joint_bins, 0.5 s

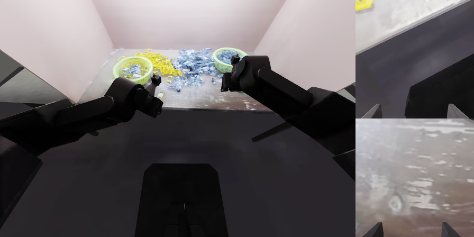R joints -48 38 58 -105 -45 -52 89, 585 -214 84, 34 0 -94, 2 -100 0, 45. L joints 47 -40 -69 128 44 49 -88, 464 128 86, 31 -17 -94, -47 -88 0, 52. Torso joints 120. Base. Camera 219 24 441, 49 0 -87, 1 -100 0

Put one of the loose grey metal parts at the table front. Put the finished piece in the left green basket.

128 128 128 128 128 128 128 115 128 128 128 128 128 128 128 132 128 148 129 128
